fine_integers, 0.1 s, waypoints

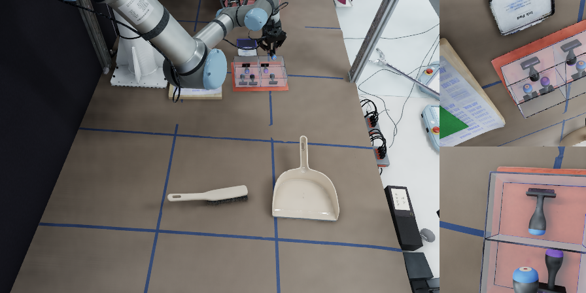R 600 33 98, 20 5 -98, -96 -19 -21, 14. L 415 125 210, 5 -76 -65, 94 -18 28, 37. Camera 417 -1132 1000, -3 57 -82, 100 6 1
60000,3280,9753,-22966,18833,-1842,1358,41509,12524,20982,19062,13753,-5737,3748

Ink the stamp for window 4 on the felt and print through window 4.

54773,2642,12192,-26718,10367,-1533,4,41456,12584,20955,19088,13819,-5692,3801
